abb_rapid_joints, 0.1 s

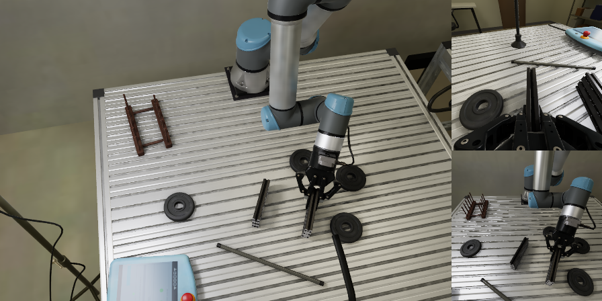R joints 89 -61 136 -206 -110 -160, 549 37 46, 62 -34 -71, -48 -88 1, 22. Camera 997 -316 1126, -53 12 -84, 22 98 0
MoveAbsJ [89.4,-61.2,135.8,-205.9,-109.6,-160.1], vmax, fine, tool0;
g_MoveTo 21.8;

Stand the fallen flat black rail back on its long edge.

MoveAbsJ [89.3,-59.2,135.5,-208.0,-109.9,-159.9], vmax, fine, tool0;
g_MoveTo 9.6;
